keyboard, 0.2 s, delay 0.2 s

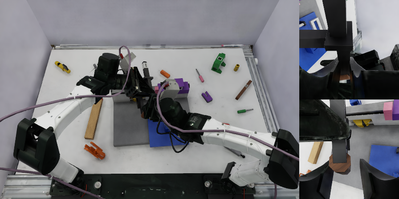R -3 758 423, -44 44 78, 86 44 24, 43. L -1 710 465, 86 43 27, 47 -87 -14, 16. Camera 954, 0 86 52, 100 0 0

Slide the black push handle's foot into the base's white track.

R> f1 L> x16
